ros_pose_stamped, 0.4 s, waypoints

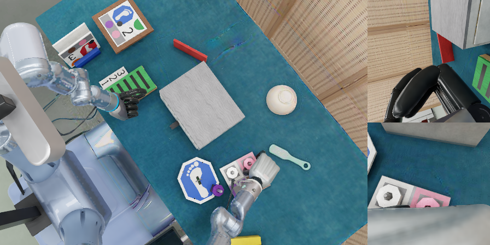R 531 -256 53, -9 50 -86, 98 18 0, 53, tips -25 84 127, -41 126 148, -39 76 93, -50 75 74, -64 75 60. L 356 146 181, 94 14 -30, -31 8 -95, 22, tips 10 95 118, 34 111 147, 30 71 85, 43 79 70, 57 75 56. Camera 304 -154 1217, 10 14 -99, 82 -58 0
right_pose: {position: {x: 0.5312, y: -0.2556, z: 0.0534}, orientation: {x: -0.618, y: -0.741, z: -0.167, w: 0.201}}
right_gripper: {position: 0.0529}
right_thumb: {thumb_x: -0.0248, thumb_y: 0.0842, thumb_z: 0.1268}
right_index: {index_x: -0.0415, index_y: 0.1256, index_z: 0.1480}
right_middle: {middle_x: -0.0391, middle_y: 0.0759, middle_z: 0.0927}
right_ring: {ring_x: -0.0503, ring_y: 0.0753, ring_z: 0.0737}
right_little: {little_x: -0.0641, little_y: 0.0750, little_z: 0.0595}
left_pose: {position: {x: 0.3564, y: 0.1457, z: 0.1806}, orientation: {x: -0.578, y: 0.563, z: -0.358, w: 0.470}}
left_gripper: {position: 0.0217}
left_thumb: {thumb_x: 0.0102, thumb_y: 0.0954, thumb_z: 0.1182}
left_index: {index_x: 0.0337, index_y: 0.1111, index_z: 0.1472}
left_middle: {middle_x: 0.0296, middle_y: 0.0714, middle_z: 0.0853}
left_ring: {ring_x: 0.0425, ring_y: 0.0786, ring_z: 0.0698}
left_little: {little_x: 0.0565, little_y: 0.0749, little_z: 0.0563}

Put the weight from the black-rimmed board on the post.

right_pose: {position: {x: 0.5279, y: -0.2575, z: 0.0174}, orientation: {x: -0.619, y: -0.742, z: -0.165, w: 0.199}}
right_gripper: {position: 0.0203}
right_thumb: {thumb_x: -0.0231, thumb_y: 0.0876, thumb_z: 0.1222}
right_index: {index_x: -0.0413, index_y: 0.1179, index_z: 0.1466}
right_middle: {middle_x: -0.0391, middle_y: 0.0759, middle_z: 0.0926}
left_pose: {position: {x: 0.3563, y: 0.1455, z: 0.1806}, orientation: {x: -0.578, y: 0.563, z: -0.358, w: 0.470}}
left_gripper: {position: 0.0279}
left_thumb: {thumb_x: 0.0102, thumb_y: 0.0954, thumb_z: 0.1180}
left_index: {index_x: 0.0336, index_y: 0.1106, index_z: 0.1471}
